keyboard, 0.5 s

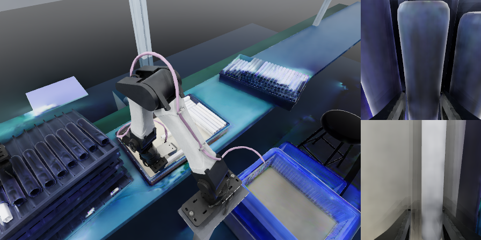R -82 740 426, 19 97 17, 65 1 -76, 29. L -518 552 272, 7 99 -7, 67 1 74, 33. Camera 755, 1 73 68, 100 -1 0

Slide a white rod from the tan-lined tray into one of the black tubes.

R> x29 L> f6 k1 l1 x5
